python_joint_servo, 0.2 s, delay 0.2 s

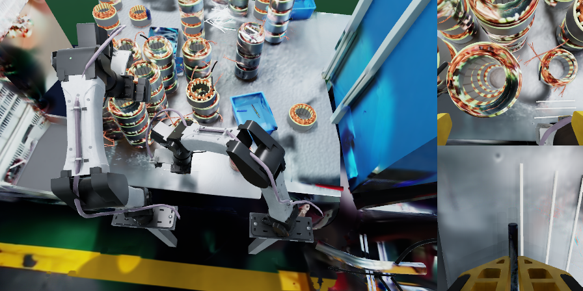R joints 63 116 82 -49 -2 -30, 174 130 43, 1 13 -99, 100 5 1, 3. L joints 12 77 97 -83 6 10, 278 273 318, 47 1 -88, 1 -100 -1, 94. Camera -177 -14 878, 48 2 -88, 8 -100 2
right.servo_j([1.099, 2.023, 1.424, -0.858, -0.041, -0.516])
right.gripper.move(0.003)
left.servo_j([0.207, 1.343, 1.690, -1.441, 0.098, 0.182])
left.gripper.move(0.094)

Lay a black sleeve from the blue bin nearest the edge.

right.servo_j([1.124, 2.036, 1.369, -0.806, -0.056, -0.480])
right.gripper.move(0.000)
